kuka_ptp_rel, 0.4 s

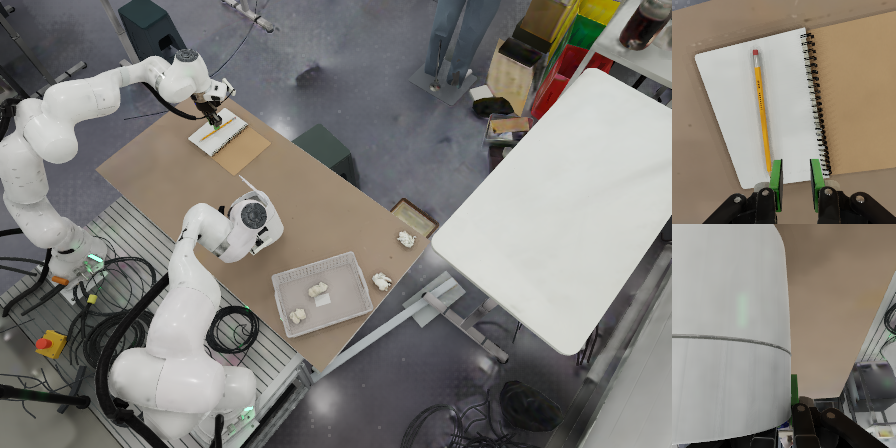R joints 40 -18 -9 -141 37 139 105, 408 -83 181, 7 54 -84, -99 12 0, 9. L joints -6 24 -2 -92 1 116 1, 665 318 98, 0 0 -100, -15 -99 0, 25. Camera 137 -758 1449, 33 29 -90, 64 -77 -1

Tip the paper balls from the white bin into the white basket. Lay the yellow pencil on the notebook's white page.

R: PTP_REL {A1 9.15, A2 9.71, A3 -4.90, A4 2.55, A5 38.09, A6 5.01, A7 -30.95}
R: GRIP(0.0)
L: GRIP(25.3)
